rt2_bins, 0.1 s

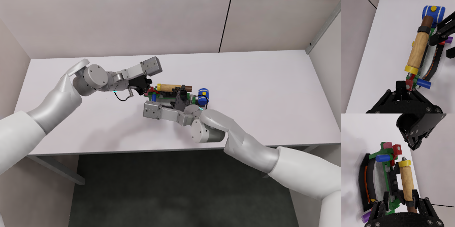R 578 -12 177, 75 34 -57, 64 -15 76, 42. L 635 75 190, 49 -52 -70, -87 -32 -37, 0. Camera 147 -7 867, 47 1 -88, 0 -100 -1

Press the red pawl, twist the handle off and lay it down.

0 132 129 132 121 130 126 107 128 128 127 127 128 129 255
